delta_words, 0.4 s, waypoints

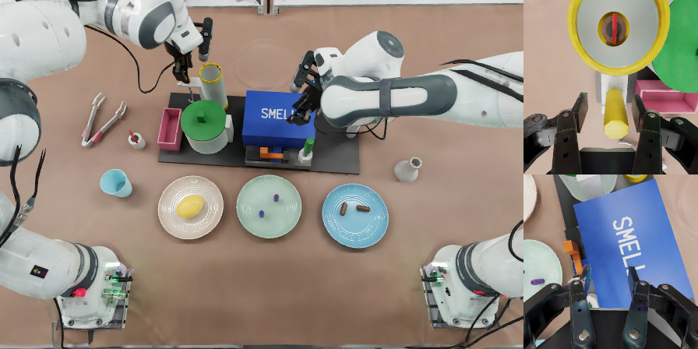R 83 847 496, -47 88 7, 33 10 94, 46. L -238 859 644, -3 100 0, -6 0 -100, 49. Camera 1034, -1 94 34, 100 1 0

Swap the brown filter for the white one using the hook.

R left 7 up 12 away 1 tipaway 6 ccw 12 tipleft 3 open 1 L left 6 up 2 near 4 tipnear 1 cw 1 tipright 2 close 1
